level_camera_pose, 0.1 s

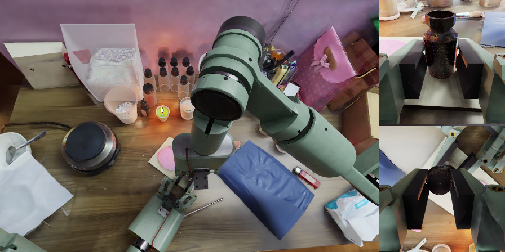R 41 510 114, 1 100 0, -100 1 -6, 19. L 27 598 119, 51 26 82, 85 0 -53, 24. Camera 626, 5 91 42, 100 -5 0
R510627278501600500400501494019 L507650280551526582585500447024

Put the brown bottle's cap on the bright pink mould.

R512625277500600500400500494008 L507650280551526582585500447015
